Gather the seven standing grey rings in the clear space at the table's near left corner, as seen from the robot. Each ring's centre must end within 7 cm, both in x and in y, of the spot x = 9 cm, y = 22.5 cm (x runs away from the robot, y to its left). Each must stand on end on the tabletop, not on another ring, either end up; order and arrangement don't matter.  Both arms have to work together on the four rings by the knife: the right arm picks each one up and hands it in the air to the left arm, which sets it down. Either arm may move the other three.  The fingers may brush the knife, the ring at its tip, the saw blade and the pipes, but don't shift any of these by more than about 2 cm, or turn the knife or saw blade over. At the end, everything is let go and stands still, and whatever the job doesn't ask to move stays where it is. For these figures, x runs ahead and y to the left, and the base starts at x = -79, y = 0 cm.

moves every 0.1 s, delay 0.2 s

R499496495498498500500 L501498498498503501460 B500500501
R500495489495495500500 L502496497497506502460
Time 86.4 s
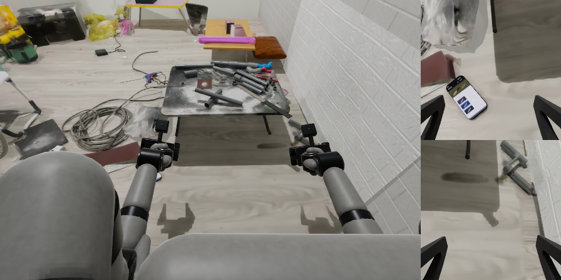C547 R591660381515567573597478500089e578604264 L452656385491564576598519495089e458604266

R497487480491490500500 L503493493494511504462
R497484471488487500500 L504490492491514505482
R499489478491491500500 L502490496494510504500
R500489477491492499500 L500489496495510505500
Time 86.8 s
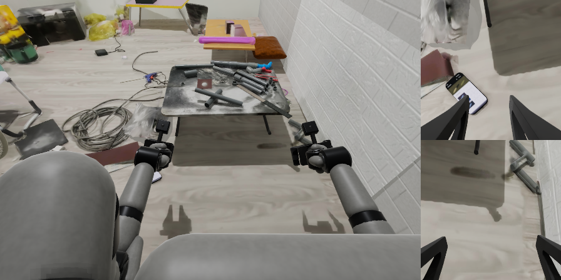C547 R590656378510571570597479508089e581603262 L452656383495568573597521488040e455603265

R495486471489489501500 L505491491492513505500
R498484477492490500500 L502492492493511504500
R500485477491490499500 L500488494494511505500
R497483471488489500500 L504489491492513505500
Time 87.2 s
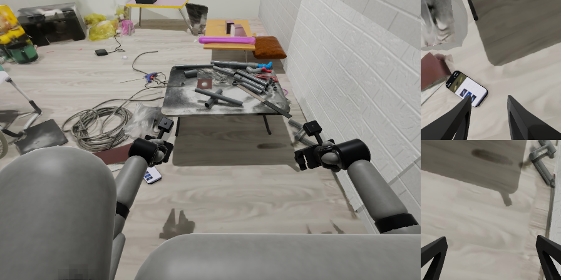C547 R587649367498580560595483527089e593599257 L453652379502575566592525469036e445598266

R499484477491491499500 L503491493493511504500
R501483478492491499500 L499489494494510505500
R498481472489488500500 L502489491492513506500
R499483477491490499500 L502490492494511505500
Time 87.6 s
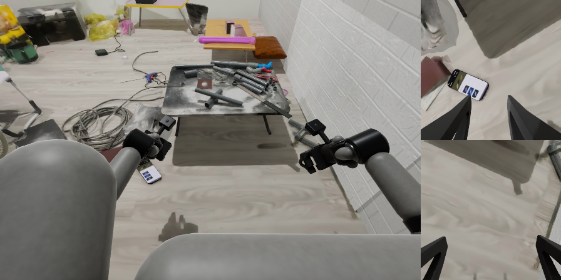C547 R585643359491586549591487540089e601593255 L454649377507581559585526455036e438593267

R501483478491491499500 L498487494494510505500
R498480473489489500500 L500489491492513506500
R500483480492491499500 L501490493494511505500
R503487487495494498500 L498486495494511506500
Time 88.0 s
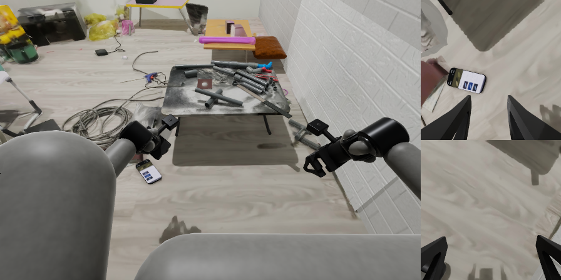C547 R582635348481592534583497556089e611583255 L456646373511587547574525437036e431584270

R500491484494495499500e514474502 L502487490491515506500
R501495488496496499500e512477502 L502485489490516507500
R506496498 L498482492491516508500
R503499500 L501482491491517507500
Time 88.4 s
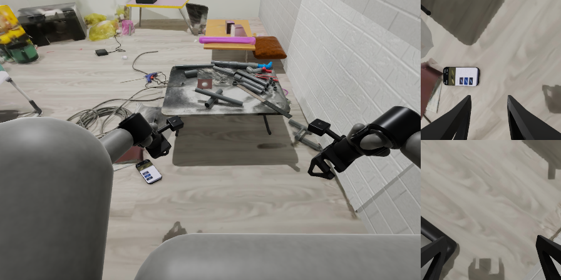C547 R581630342478595524577502563089e617574256 L457642368512593534559521422036e426573274

L500483491491517507500
L498484491491516507500
Re504489503 L499485492491514507500
Re505487504 L499489495494510505500
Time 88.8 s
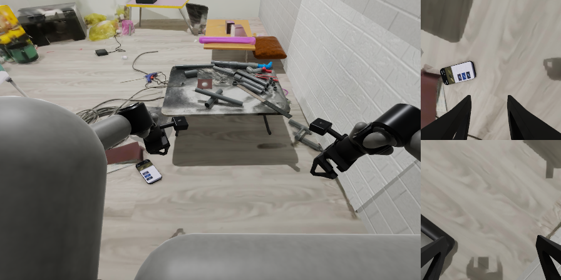C547 R582630342479595524577501564089e618571256 L459637364511597521539515409036e423562278

R502500501 L500491496496508503500
R505501502 L500494494495508503500
R503501500 L499494493495508504500
R503502500 L500493495496507504500
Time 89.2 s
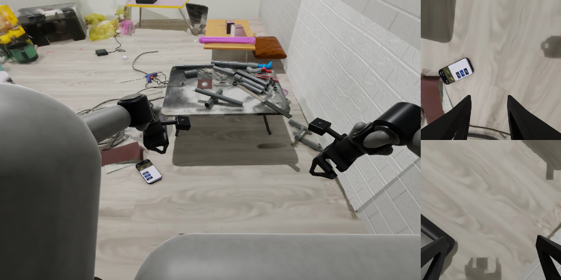C547 R581629341479595524576501565089e619568257 L459633361506599509522508403036e423555280

R503502500e503490503 L500495497497505502500
R503501500e504488504 L500495496496505502500
R505500501 L500495494495506503500
R504500502 L501496497497505502500
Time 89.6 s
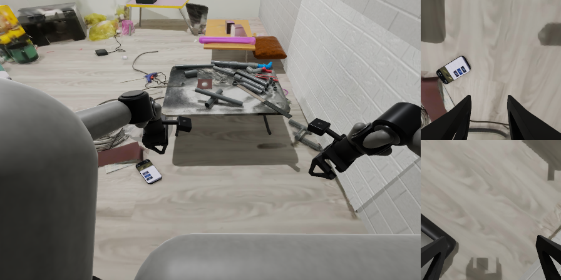C547 R580630341478595524576501565089e620567257 L459631359503600504514503401036e423552281

R503501500 L500497500
R503502500
R502502500
R503501500e501495502
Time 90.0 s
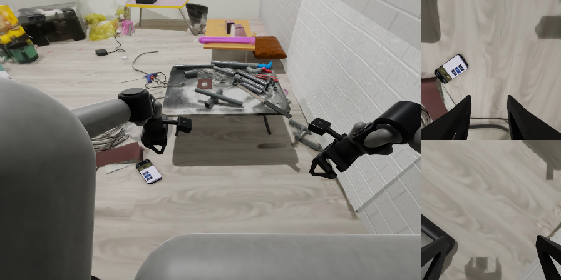C547 R581629342479595524576501565089e620565257 L459630358501600501509501400036e423550282

R503501500e501495502
R504501500
R503501501
R503502500
R503502500
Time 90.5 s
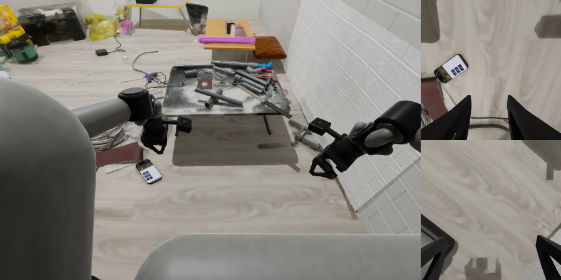C547 R581629341479595524576501565089e621564258 L459629358501600500509500400036e423550282

R503502501
R503502500
R503501501
R503501501
R503501501
